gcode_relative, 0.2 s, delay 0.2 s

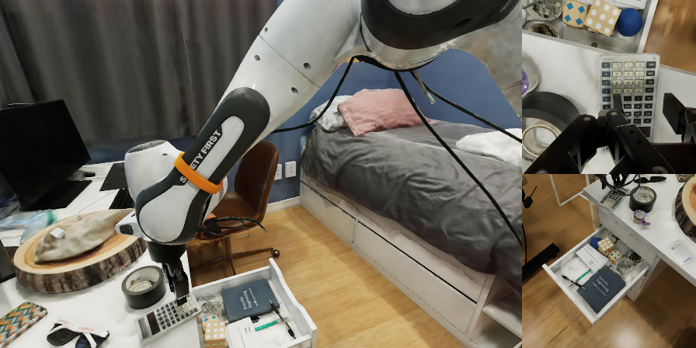R 463 442 66, -1 -2 -100, -98 -17 1, 44. Camera -15 442 526, 85 -38 -37, -42 -91 -3

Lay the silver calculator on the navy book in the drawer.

G91 G1 X-0.2 Y0.0 Z-14.7 A0.2 B0.1 C-0.2 S88.0
